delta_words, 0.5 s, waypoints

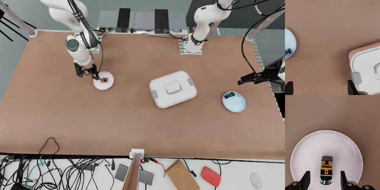R -368 822 450, 0 100 2, -38 -2 93, 54. L 543 523 248, -5 100 8, -100 -4 -7, 89. Camera 933, 0 95 33, 100 0 0

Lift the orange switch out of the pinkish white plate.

R right 4 down 21 away 1 tipnear 1 cw 2 tipleft 1 open 1
